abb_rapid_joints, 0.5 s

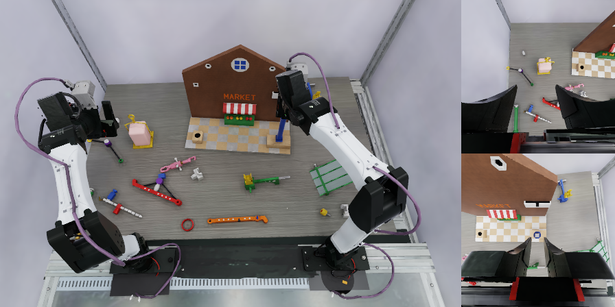R joints 26 93 90 -38 24 20, 422 -165 241, 79 -7 -61, -9 -100 -1, 27. L joints 23 76 76 -36 20 14, 361 411 257, 82 -1 -57, 0 -100 2, 86. Camera -162 7 966, 50 1 -87, -1 -100 -2
T_ROB_R: MoveAbsJ [25.9,93.2,89.6,-37.5,24.4,20.3], vmax, fine, tool0;
T_ROB_R: g_MoveTo 26.9;
T_ROB_L: MoveAbsJ [23.4,76.4,75.6,-36.4,20.3,13.8], vmax, fine, tool0;
T_ROB_L: g_MoveTo 86.2;

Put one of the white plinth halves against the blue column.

T_ROB_R: MoveAbsJ [23.4,92.2,99.1,-59.0,24.7,31.6], vmax, fine, tool0;
T_ROB_R: g_MoveTo 26.7;
